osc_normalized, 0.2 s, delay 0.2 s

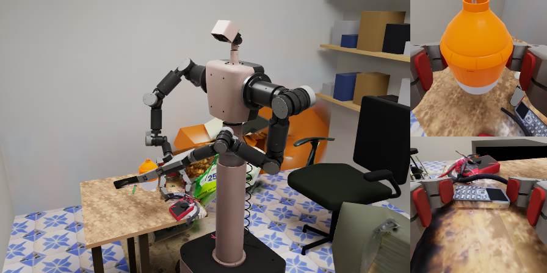R 295 -47 20, 29 89 -34, 95 -32 -3, 76. L 458 -42 174, 51 -72 -47, -83 -56 -3, 73. Base. Camera 1028 1384 912, -50 -80 -34, -85 53 0

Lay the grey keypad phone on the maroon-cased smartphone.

[-0.045, -0.029, 0.018, -0.001, 0.007, 0.011, -0.29, -0.001, 0.001, -0.002, 0.000, 0.000, 0.000, -0.35, 0.000, 0.000, 0.000]
